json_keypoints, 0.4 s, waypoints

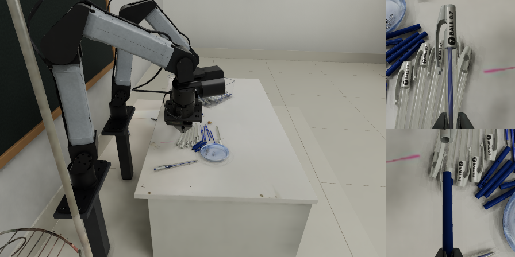R 259 -46 104, -4 42 -91, 100 1 -4, 4. L 254 112 60, 1 -81 -58, -100 -3 1, 7. Camera 296 -754 519, -1 86 -50, 100 1 1
{"right": {"points": [263.7, -96.9, 212.9, 246.7, -46.4, 104.7, 271.0, -46.0, 103.8]}, "left": {"points": [252.3, 209.2, 130.5, 240.4, 111.4, 60.6, 267.5, 112.1, 60.3]}}

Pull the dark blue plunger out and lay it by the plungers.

{"right": {"points": [262.5, -101.8, 226.8, 250.3, -51.2, 118.2, 270.3, -50.8, 118.0]}, "left": {"points": [251.4, 209.2, 130.5, 244.2, 111.0, 61.1, 264.2, 111.7, 61.0]}}
